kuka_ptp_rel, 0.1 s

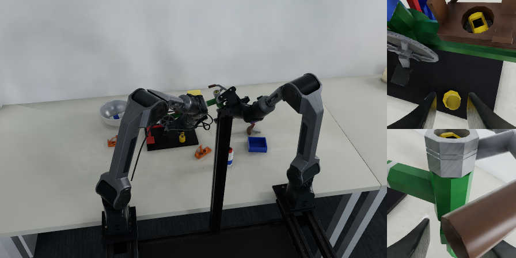R joints 27 99 -38 17 -27 -27, 398 -130 128, 83 25 -50, 43 -87 26, 40. L joints -52 116 -76 41 49 -93, 350 41 84, 50 16 -85, 29 -96 -2, 29. Camera -688 184 1000, 74 -13 -66, -16 -99 2

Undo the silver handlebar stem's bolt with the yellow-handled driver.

R: PTP_REL {A1 0.00, A2 0.00, A3 0.00, A4 0.00, A5 -0.05, A6 0.00}
R: GRIP(40.3)
L: GRIP(29.9)
